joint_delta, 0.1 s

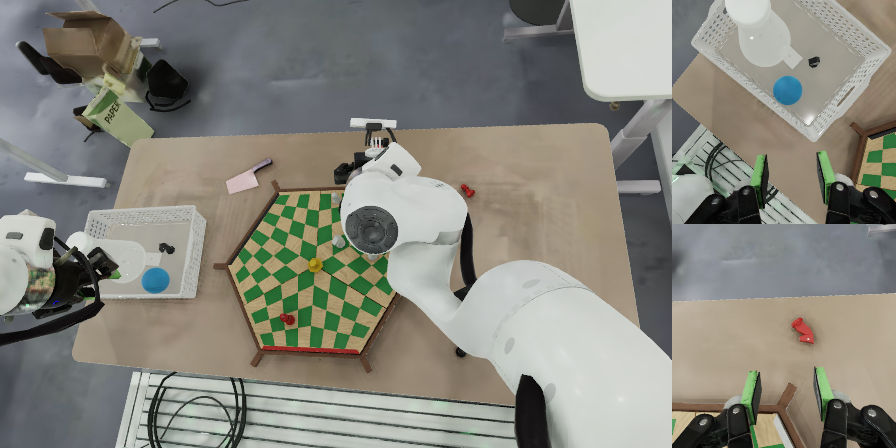R joints 2 23 23 -107 -69 164 79, 700 -97 112, 69 12 -71, 8 -99 -9, 46. L joints -15 -35 -1 -140 14 112 -63, 401 352 243, 18 18 -97, 71 -70 0, 43. Camera 296 -200 853, 33 21 -92, 8 -98 -19

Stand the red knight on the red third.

R490583461571390585457499
